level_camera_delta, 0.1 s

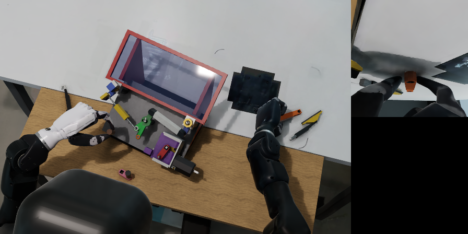R 304 1311 587, 64 72 26, -36 -2 93, 19, tips 1 91 168, 1 133 180, -12 97 120, -32 101 120, -51 103 119. L -161 1134 476, 76 64 -9, 45 -41 79, 12, tips -13 112 155, -13 153 160, 5 116 106, 20 117 104, 41 119 105. Camera 1315, 0 91 41, 100 0 0

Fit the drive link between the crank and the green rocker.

R500500500500500500481t500502499i500498499 L500500500500500500488t500500500i500500500m500500500
